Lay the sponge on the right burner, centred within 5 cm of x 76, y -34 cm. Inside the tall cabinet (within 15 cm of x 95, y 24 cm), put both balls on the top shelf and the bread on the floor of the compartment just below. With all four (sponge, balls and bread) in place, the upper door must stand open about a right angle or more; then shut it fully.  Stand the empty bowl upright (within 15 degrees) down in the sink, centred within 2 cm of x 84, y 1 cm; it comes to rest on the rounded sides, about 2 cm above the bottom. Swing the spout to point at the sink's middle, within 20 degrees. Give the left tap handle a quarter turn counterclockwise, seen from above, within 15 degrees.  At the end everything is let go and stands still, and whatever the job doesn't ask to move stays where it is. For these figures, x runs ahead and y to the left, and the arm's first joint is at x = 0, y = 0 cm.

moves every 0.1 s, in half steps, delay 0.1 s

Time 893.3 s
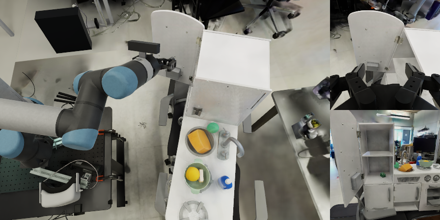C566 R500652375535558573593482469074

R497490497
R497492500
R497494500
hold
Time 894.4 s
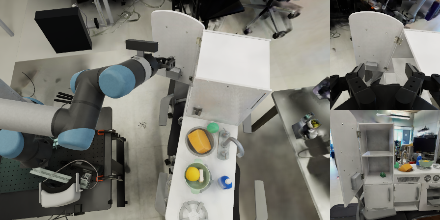C566 R499651374536558573593480470075

R622688409449488480500
R608668419455490482500
R630718390442484479500
R597668414455486485500
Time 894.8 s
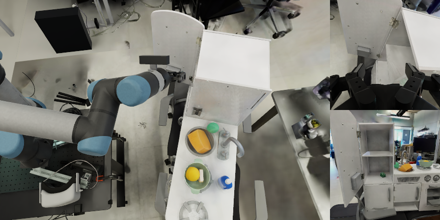C566 R511667366538567564593470477075

R613720386441480484500
R586672411452484488500
R600726380438478487500
R575676406452482491500
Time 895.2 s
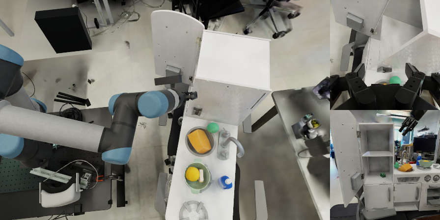C566 R524693352539578549591459493075

R584722380440476491500
R561672407456480494500
R562706387444474495500
R557720378442472498500
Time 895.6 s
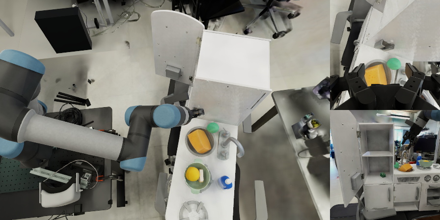C566 R532713341538585535589456508075

R543678403453476500500
R536670405455478501500
R525632427465482501500
R516594448475488502500
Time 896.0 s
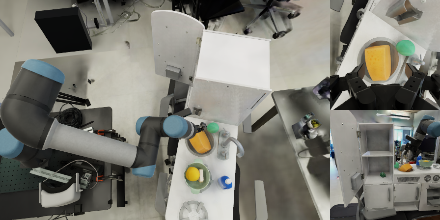C566 R538735329537591521587459527075

R510562467485492503500
R504536483492496501500
R502522491
R501514496
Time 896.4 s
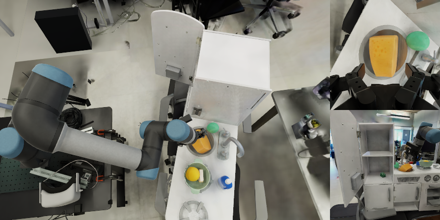C566 R540744324536592514586462533075

R500512497
R498510499
R498508499
R497506500
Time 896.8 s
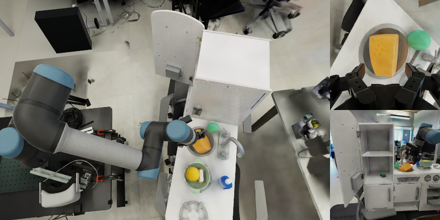C566 R540745323536592514586462534075

hold
hold
hold
hold
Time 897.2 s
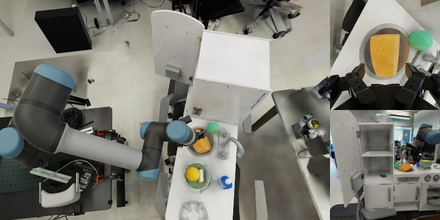C566 R540746323535592514586462534075

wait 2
R505508504
R508520506
R511530509
R512532510499500502500
R515536510
R515538510
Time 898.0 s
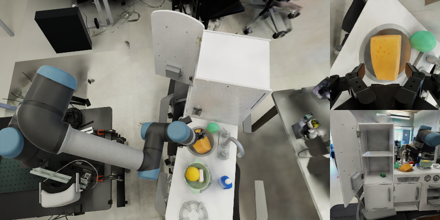C566 R540749324535593514586462534075

R517540511499502502500
R515536510
R515534510
R516534509
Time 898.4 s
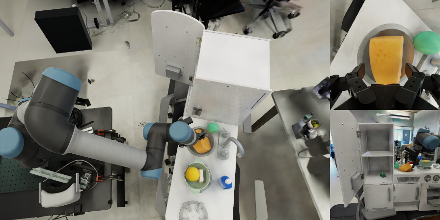C566 R541754325534593513587463533075

R516530509
R515526507
R510516506
R507508504
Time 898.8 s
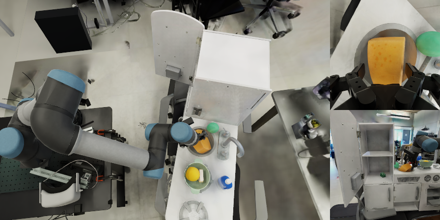C566 R543758326534593513587464533075

R505500504
R503494503
R503494503500500500460
R503494503500500500460
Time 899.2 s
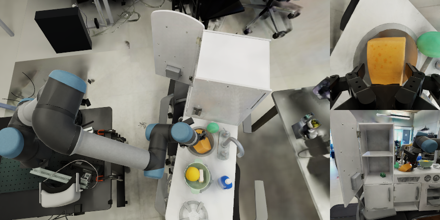C566 R543758326534593513587464533075

R503494503500500500460
R503494503
R503494503500500500460
R502494501500500500460
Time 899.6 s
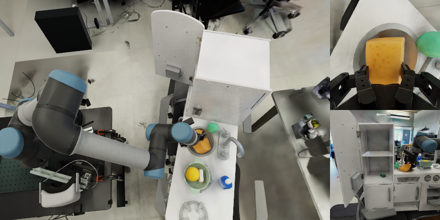C566 R543758326534593513587464533051

R502496501500500500460
R502496501500500500460
R502496501500500500460
hold
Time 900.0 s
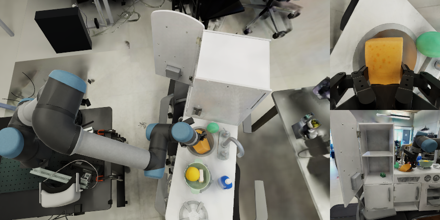C566 R543758326534593513587464533049

hold
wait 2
R494468498
R491438495
R485396493
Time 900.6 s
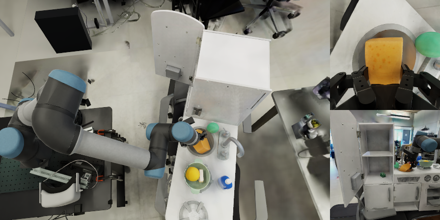C566 R543757326534593513587464533049

R478366489
R476350472500508487490
R476342454501516474490
R479348429500524463490
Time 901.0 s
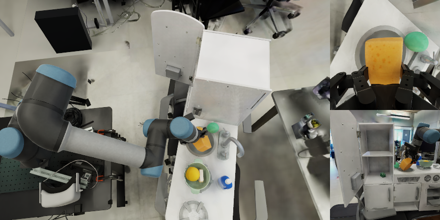C566 R542742325535593513587462532049

R480358409498532456490
R478370390496536452490
R479378374495540454490
R476386361492542454490
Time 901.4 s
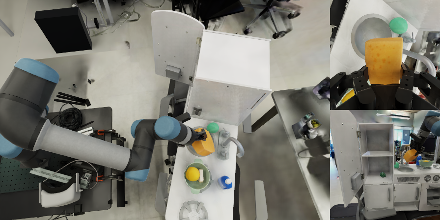C566 R540724315552585507582448523049

R474390355492544454490
R474398355491542458490
R473406359491540461490
R477432394493530471490
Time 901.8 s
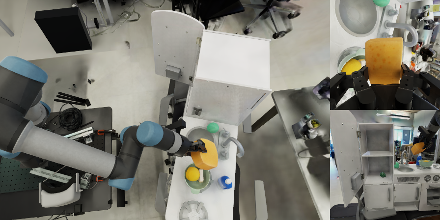C566 R537710299567574494574434511049

R483456428496520480490
R489478457498512490490
R493492478500506494490
R495498488
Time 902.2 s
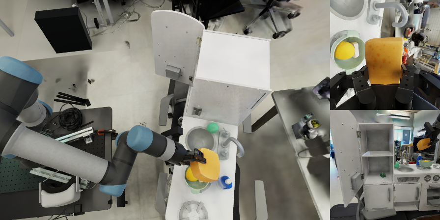C566 R535703289573567486568427505049

R496502492
R497502495
R500504497
R500502500
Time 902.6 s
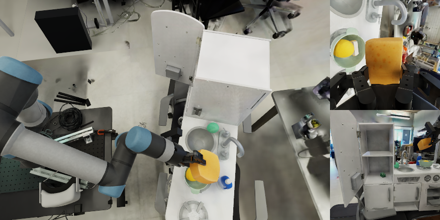C566 R535703288574566485567426505049

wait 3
R506516481500508500490
R513554427502530494490
R514606357505560485490
R506654290507588477490
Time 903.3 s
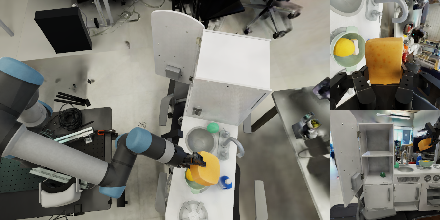C566 R536707283573565480567425500049

R501634317505578478490
R481650297506588471490
R463648309506586468490
R460628334505576470490
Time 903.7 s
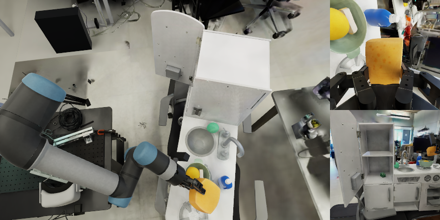C566 R535724259568559456554420476049

R465596381504554477490
R474560425502534486490
R487534460501518493490
R494518479501508496490
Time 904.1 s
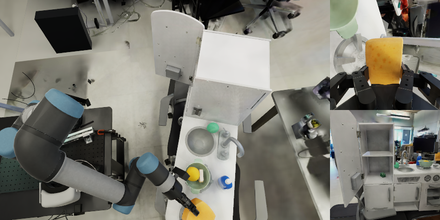C566 R531735245562554443540416464049

R499510489
R500506494
R501504496
hold
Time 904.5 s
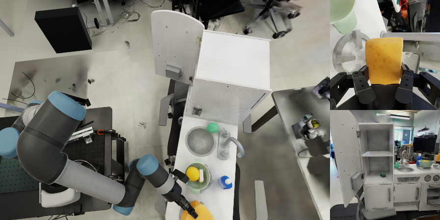C566 R531736244562553442539415463049

hold
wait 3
R500510503
R500522503
R500534503
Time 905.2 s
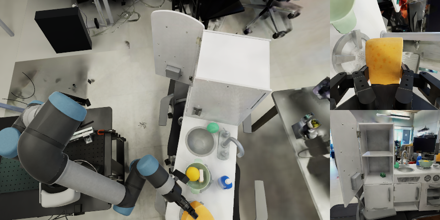C566 R531737244562553442538415463049

R500530503
R500526503
R502522501
R502514501500500500537
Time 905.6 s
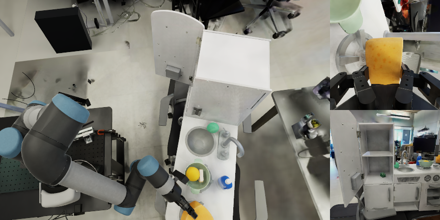C566 R531740244562553442538415463048

R502510501500500500537
R500506503500500500537
R500502503500500500537
R500502503500500500531
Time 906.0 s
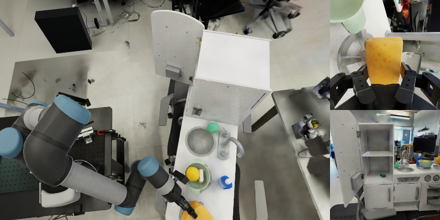C566 R531741244562553442539415463062

R500500503500500500515
hold
hold
hold
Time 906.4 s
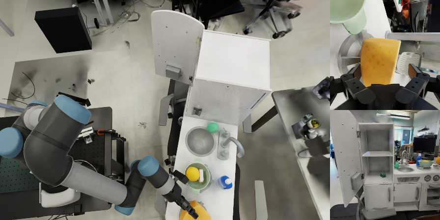C566 R531742244562553442539415463085

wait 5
R486484514
R471468528
R459446552503502500495
R452426572506502500495
R473414590520504501481
R497408605531506500481
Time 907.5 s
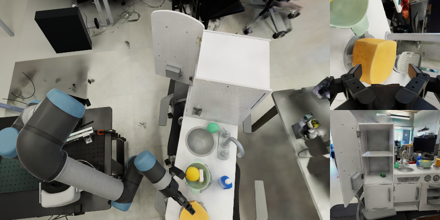C566 R527735251561555443538416461081

R517410609538506501485
R527416610543506502486
R524434583533504502500
R517454557523502501500
